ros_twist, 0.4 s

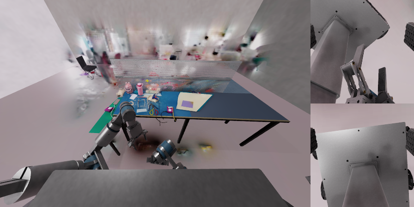R 262 -19 65, 20 -3 -98, -13 -99 0, 93. L 339 105 201, -13 -15 -98, 71 -71 1, 92. Base. Camera 52 4 866, 75 -1 -66, -1 -100 0

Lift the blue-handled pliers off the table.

right_twist: {linear: {x: 0.000, y: 0.000, z: 0.000}, angular: {x: 0.00, y: 0.00, z: 0.00}}
right_gripper: {position: 0.093}
left_twist: {linear: {x: 0.000, y: 0.000, z: 0.000}, angular: {x: 0.00, y: 0.00, z: 0.00}}
left_gripper: {position: 0.093}
cmd_vel: {linear: {x: 0.027, y: 0.003}, angular: {z: 0.002}}
